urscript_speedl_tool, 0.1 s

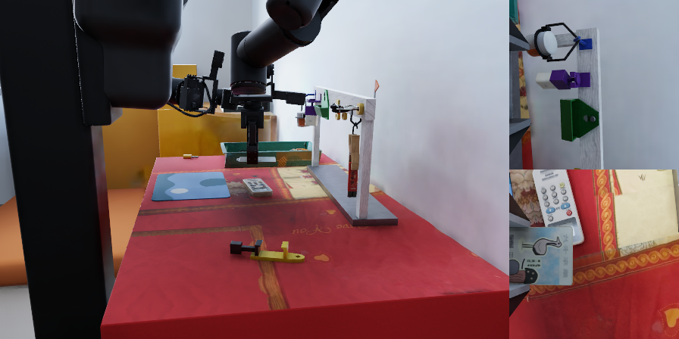R -4 224 1028, 0 100 0, -2 0 -100, 55. L 27 109 1221, 99 14 6, 6 0 -100, 67. Camera 334, 0 24 97, 100 0 0

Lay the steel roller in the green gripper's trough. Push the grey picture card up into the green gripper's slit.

speedl(in_tool([0.006, -0.001, -0.005, 0.00, 0.03, -0.02]), a=5) # right
rq_move(138) # right
speedl(in_tool([0.046, 0.079, 0.133, 0.09, 0.20, 0.00]), a=5) # left
rq_move(112) # left
